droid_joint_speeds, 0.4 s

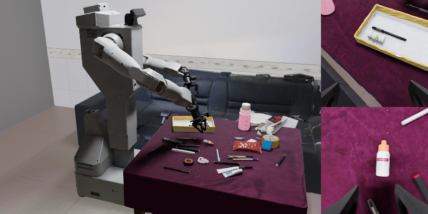R joints -74 -31 111 90 -134 6 -60, 619 -77 86, 48 -11 -87, -25 -97 -1, 46. L joints -29 55 12 -113 28 25 41, 447 359 188, 50 -57 -65, -75 -66 0, 89. Torso joints -416. Base. Head 0 60. Camera 923 -1809 880, -31 89 -34, 95 33 0

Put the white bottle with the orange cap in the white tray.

[0.03, 0.00, 0.00, -0.06, 0.02, 0.02, 0.02, 0.47, 0.00, 0.00, 0.00, 0.00, 0.00, 0.00, 0.00, 0.01, 0.000, 0.000, 0.000, 0.000, 0.00, 0.00]
